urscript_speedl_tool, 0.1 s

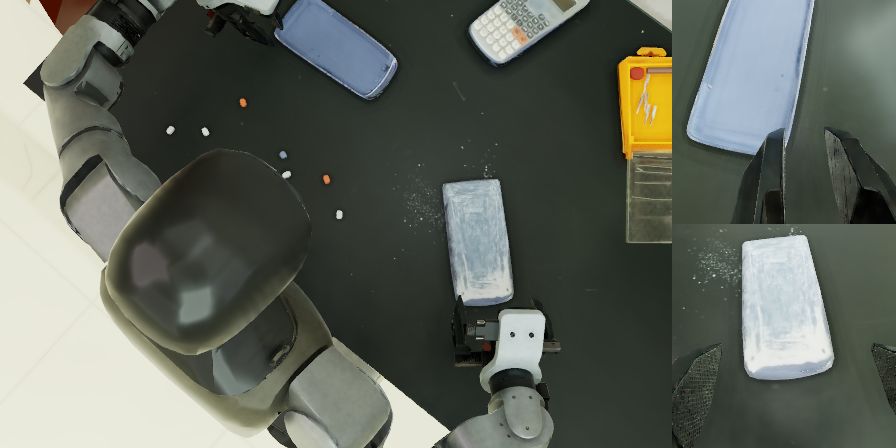R 191 996 75, -1 56 83, 100 3 -1, 82. L -78 998 417, 56 78 -27, -42 -1 -91, 21. Camera 1053, 0 99 17, 100 0 0

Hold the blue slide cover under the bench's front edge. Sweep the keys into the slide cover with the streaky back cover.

speedl(in_tool([-0.011, -0.003, 0.047, 0.11, -0.11, -0.10]), a=5) # right
rq_move(0) # right
speedl(in_tool([-0.002, -0.021, 0.038, -0.10, -0.21, 0.21]), a=5) # left
rq_move(195) # left
